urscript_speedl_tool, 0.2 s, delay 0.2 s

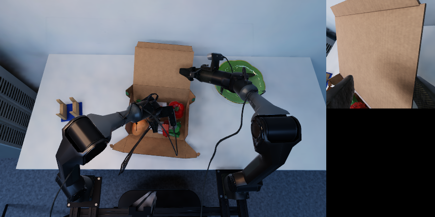R 115 705 449, -74 46 49, 66 62 42, 64. L -28 848 278, 1 99 13, -16 -12 98, 0. Camera 863, 2 93 36, 100 -2 0

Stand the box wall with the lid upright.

speedl(in_tool([-0.047, -0.079, -0.053, 0.05, -0.07, -0.45]), a=5) # right
rq_move(92) # right
speedl(in_tool([0.000, 0.000, 0.000, 0.00, 0.00, 0.00]), a=5) # left
rq_move(255) # left
